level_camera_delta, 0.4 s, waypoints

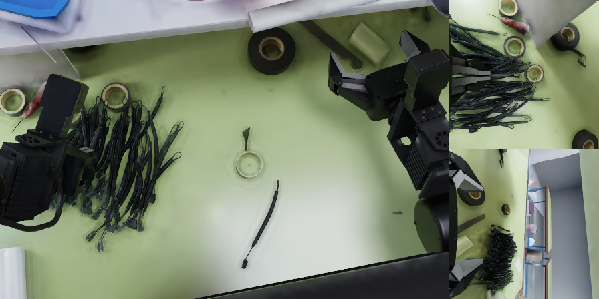R 205 771 343, -31 28 91, 95 2 32, 107. L -218 850 183, 12 94 33, 94 0 -35, 3. Camera 905, 0 97 23, 100 0 0

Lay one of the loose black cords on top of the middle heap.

L494513499500500500497
